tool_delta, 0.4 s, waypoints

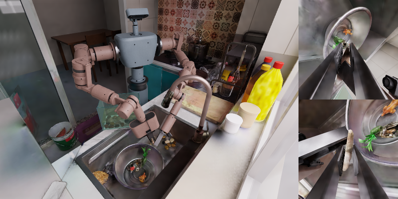R 15 722 630, 29 95 10, -88 31 -37, 15. L 43 740 613, -50 65 -57, -1 -66 -75, 13. Camera 706, 0 56 83, 100 0 0

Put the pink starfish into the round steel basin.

R500499500500500500496 L500500500500500500516
